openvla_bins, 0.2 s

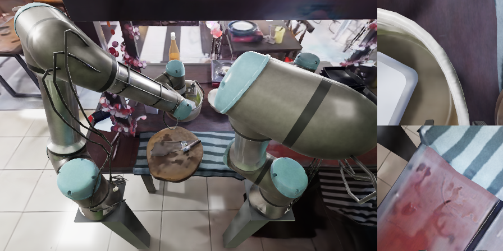R 403 -23 905, 1 63 77, -57 -63 53, 46. L -45 -88 1064, 2 46 89, -10 88 -46, 36. Camera 901, 0 -63 -78

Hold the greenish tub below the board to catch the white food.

128 128 128 128 128 128 132 132 123 102 128 128 128 105
